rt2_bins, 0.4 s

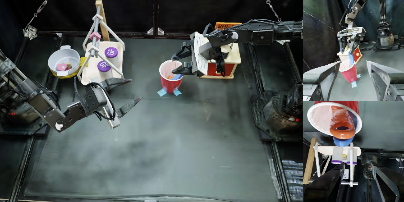R 98 -69 191, 6 68 -73, -100 2 -6, 43. L -33 61 228, 52 -85 -3, -81 -48 -33, 54. Camera -427 -3 812, 52 1 -85, 3 -100 0

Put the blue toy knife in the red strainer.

0 126 107 151 128 128 128 76 128 128 128 128 128 128 33
